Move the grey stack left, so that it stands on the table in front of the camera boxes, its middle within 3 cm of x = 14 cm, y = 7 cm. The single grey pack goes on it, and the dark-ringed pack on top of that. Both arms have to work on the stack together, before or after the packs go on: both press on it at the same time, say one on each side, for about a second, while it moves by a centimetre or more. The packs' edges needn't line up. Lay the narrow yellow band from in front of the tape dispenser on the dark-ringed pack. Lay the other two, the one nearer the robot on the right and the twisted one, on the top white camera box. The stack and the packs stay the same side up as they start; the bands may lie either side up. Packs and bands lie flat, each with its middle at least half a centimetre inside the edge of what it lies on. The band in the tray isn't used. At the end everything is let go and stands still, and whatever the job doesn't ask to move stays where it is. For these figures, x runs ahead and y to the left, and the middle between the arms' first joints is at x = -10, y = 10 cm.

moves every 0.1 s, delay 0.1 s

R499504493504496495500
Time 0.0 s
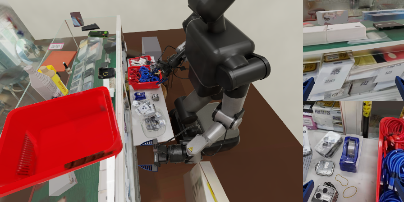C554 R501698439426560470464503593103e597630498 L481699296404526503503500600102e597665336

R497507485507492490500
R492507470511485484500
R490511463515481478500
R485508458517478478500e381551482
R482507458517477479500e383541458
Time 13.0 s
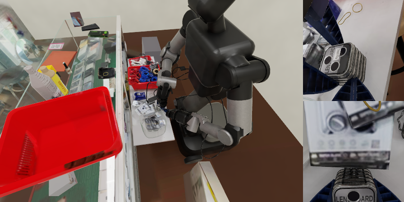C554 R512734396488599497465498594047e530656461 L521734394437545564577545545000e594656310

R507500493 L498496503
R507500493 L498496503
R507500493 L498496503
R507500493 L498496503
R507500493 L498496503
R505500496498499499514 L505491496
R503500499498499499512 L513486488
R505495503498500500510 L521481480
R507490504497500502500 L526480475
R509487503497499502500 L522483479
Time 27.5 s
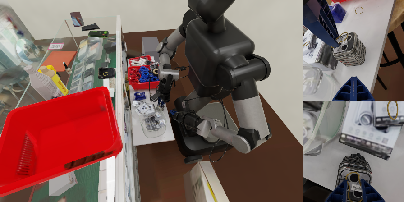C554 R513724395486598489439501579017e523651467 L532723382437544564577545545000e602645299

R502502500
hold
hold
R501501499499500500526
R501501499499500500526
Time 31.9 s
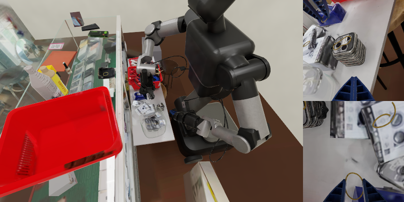C554 R487721406503600493404500472021e500626470 L532723382437544564577545545000e602645299

R486491459499516500490
R492502475500509500490
R495509488500504500490
R498510497
R500508500
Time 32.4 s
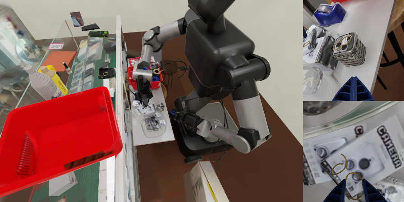C554 R483722394501600492401500487021e499628458 L532723382437544564577545545000e602645299

R501504500
hold
hold
hold
R500500500500499501515
R500500500500499501515
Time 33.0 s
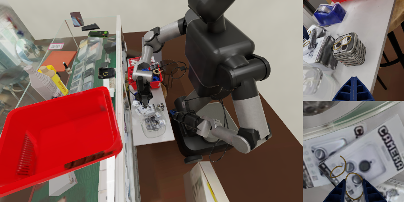C554 R483723394501600492401500487023e499628458 L532723382437544564577545545000e602645299

R505492501499505500512
R507485502499510500500
R514478504497521501500
R522475505496531502500
R528475507495534502500
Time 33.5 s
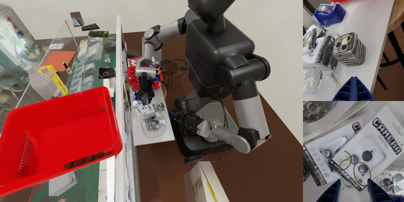C554 R489715396496599489402499519034e500629464 L532723382437544564577545545000e602645299

R530475507494536502500
R529478507495533501500
R527480506495530501500e515516512
R519484504496523502500e512513507
R516489501497515501500
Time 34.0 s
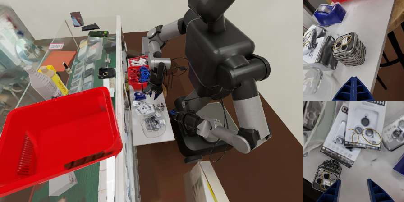C554 R501705400486598487430499571034e505633472 L532723382437544564577545545000e602645299

R508493500498507500500
R503497499
hold
hold
hold
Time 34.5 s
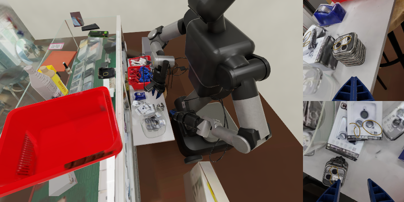C554 R503703400485598486435501576034e506634473 L532723382437544564577545545000e602645299

hold
hold
hold
hold
hold
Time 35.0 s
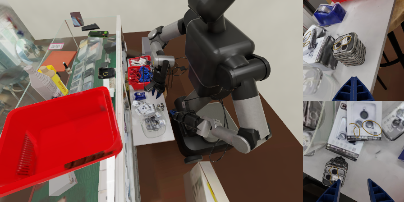C554 R503703400485598486435501576034e506634473 L532723382437544564577545545000e602645299

hold
hold
hold
hold
hold
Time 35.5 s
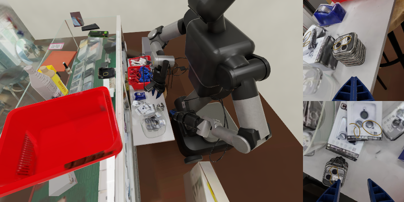C554 R503703400485598486435501576034e506634473 L532723382437544564577545545000e602645299

done
